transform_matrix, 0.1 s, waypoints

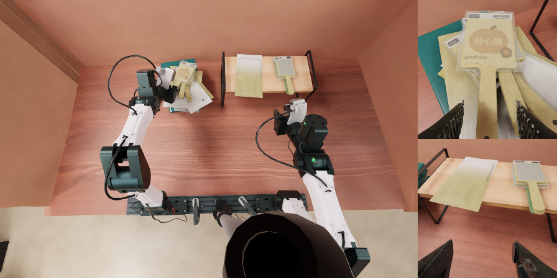R 331 -233 246, 89 13 -43, 15 -99 -1, 51. L 497 199 178, 69 -32 -65, -43 -90 -1, 49. Camera 16 35 900, 31 1 -95, -2 -100 -2
right matrix: 0.424 0.147 0.894 0.331 0.058 -0.989 0.135 -0.233 0.904 -0.005 -0.428 0.246; gripper: 0.051
left matrix: 0.583 -0.429 0.690 0.497 -0.282 -0.903 -0.324 0.199 0.762 -0.006 -0.648 0.178; gripper: 0.049

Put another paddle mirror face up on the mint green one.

right matrix: 0.428 0.156 0.890 0.332 0.063 -0.988 0.143 -0.232 0.902 -0.005 -0.433 0.247
left matrix: 0.604 -0.425 0.674 0.492 -0.289 -0.905 -0.312 0.201 0.743 -0.007 -0.669 0.157; gripper: 0.048
